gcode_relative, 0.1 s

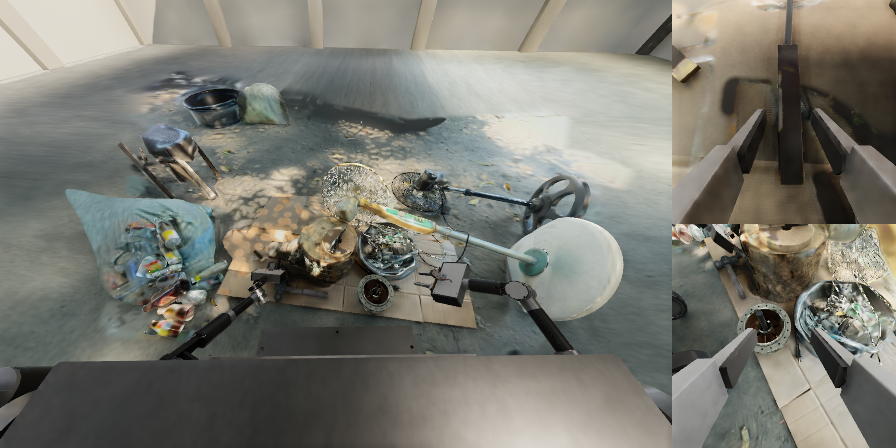R 443 -338 347, 41 57 -71, 81 -58 0, 45. L 624 346 58, 63 -3 -78, -9 -100 -4, 37. Base. Camera 148 0 1085, 62 0 -79, -1 -100 -1

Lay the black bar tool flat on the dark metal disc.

T1 G91 G1 X0.0 Y0.0 Z0.0 A0.0 B0.0 C0.0 S44.5
T2 G91 G1 X0.8 Y-1.3 Z0.0 A0.1 B-0.2 C-0.3 S36.7
M100 (base) 0.0 0.0 0.2
